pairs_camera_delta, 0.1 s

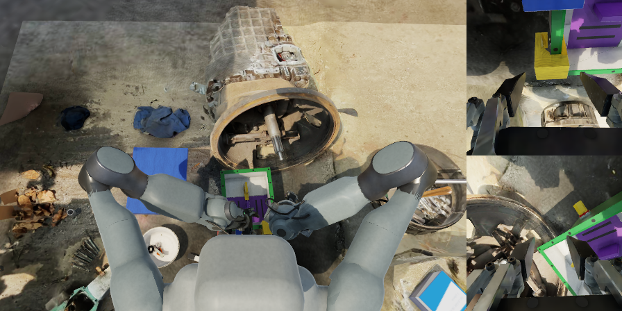R 190 156 1331, 13 -11 98, -52 84 16, 40. L 94 259 1351, 48 29 83, -6 -93 36, 67. Camera 1583, -1 -38 -93

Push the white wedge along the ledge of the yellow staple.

R: position x=+0 y=+0 z=+0 rotation rx=+0.0 ry=+0.0 rz=+0.0 grip=-1 | L: position x=-12 y=+2 z=-10 rotation rx=+0.5 ry=-0.3 rz=+2.8 grip=+1
